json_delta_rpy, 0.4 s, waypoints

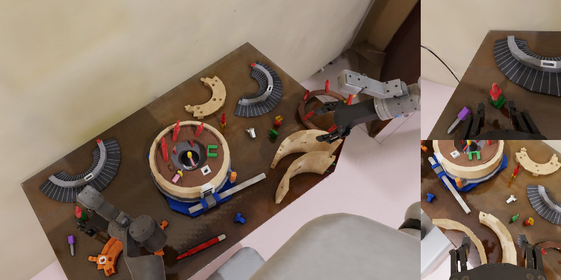R 257 -429 250, 53 42 -74, 67 -74 7, 72. L 527 173 53, 76 42 -49, 38 -91 -19, 36. Camera 130 48 901, 37 -31 -88, -65 -76 0

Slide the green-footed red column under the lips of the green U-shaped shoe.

{"right": {"grip": 1.00}, "left": {"position": {"x": 27.2, "y": 15.0, "z": -16.5}, "rotation": {"roll": 0.5, "pitch": -0.2, "yaw": -0.5}, "grip": 0.48}}
